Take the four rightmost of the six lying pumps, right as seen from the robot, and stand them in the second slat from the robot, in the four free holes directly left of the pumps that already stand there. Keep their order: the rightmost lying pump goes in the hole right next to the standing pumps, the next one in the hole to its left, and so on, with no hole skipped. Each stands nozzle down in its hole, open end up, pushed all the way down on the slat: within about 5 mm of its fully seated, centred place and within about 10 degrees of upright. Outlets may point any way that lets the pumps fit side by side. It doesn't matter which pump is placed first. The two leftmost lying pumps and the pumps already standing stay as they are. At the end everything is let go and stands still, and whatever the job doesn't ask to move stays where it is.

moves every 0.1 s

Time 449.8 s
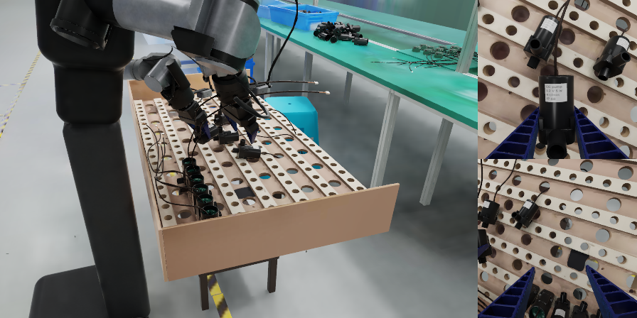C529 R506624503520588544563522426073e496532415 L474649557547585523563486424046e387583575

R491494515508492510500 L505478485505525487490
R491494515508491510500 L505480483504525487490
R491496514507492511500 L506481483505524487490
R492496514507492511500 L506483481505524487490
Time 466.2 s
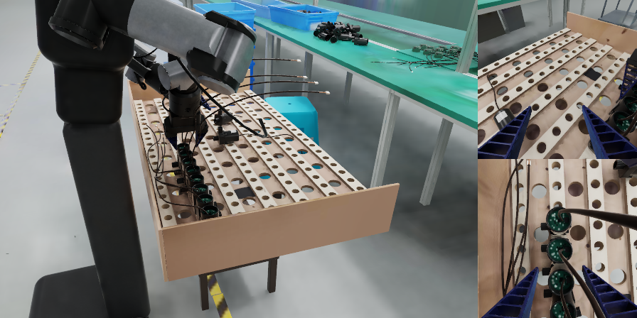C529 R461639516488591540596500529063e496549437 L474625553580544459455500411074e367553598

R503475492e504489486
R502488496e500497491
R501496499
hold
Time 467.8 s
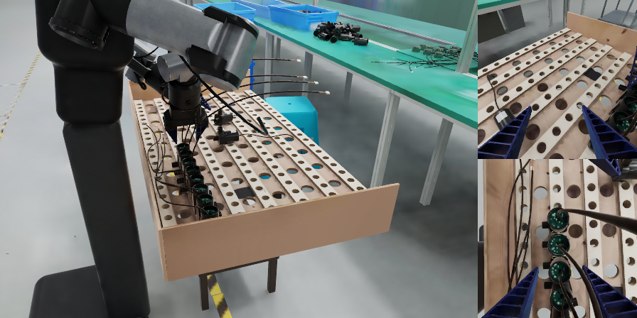C529 R461634514488591540595500530063e497546434 L474625553580544459455500411074e367553598

done
